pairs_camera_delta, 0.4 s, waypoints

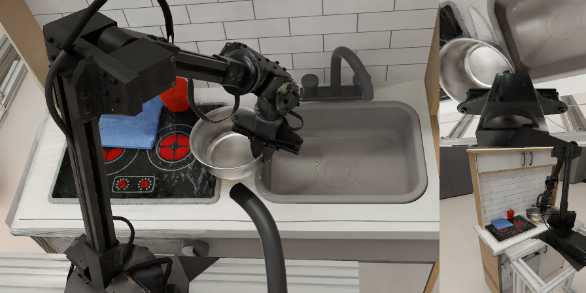R 63 5 771, 1 51 86, 91 35 -22, 7. Camera 754, -17 -57 -80

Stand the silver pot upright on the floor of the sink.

position x=+97 y=-5 z=-8 rotation rx=+1.8 ry=+6.6 rz=+9.7 grip=-7
